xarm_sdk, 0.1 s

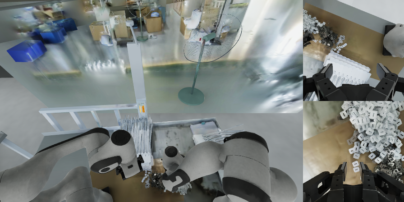R 210 -48 35, 0 0 -100, -95 32 0, 26. L 128 168 314, -2 2 -100, -45 89 3, 85. Camera -113 26 1083, 70 5 -71, 4 -100 -3
right.set_servo_cartesian([209.9, -48.2, 35.4, -179.9, -0.2, -108.5])
right.set_gripper_position(263)
left.set_servo_cartesian([127.7, 168.0, 314.2, 178.5, -0.5, -153.2])
left.set_gripper_position(849)

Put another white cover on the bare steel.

right.set_servo_cartesian([205.1, -48.6, 31.8, -179.8, -0.2, -110.7])
right.set_gripper_position(262)
left.set_servo_cartesian([127.9, 168.2, 314.1, 178.5, -0.5, -153.2])
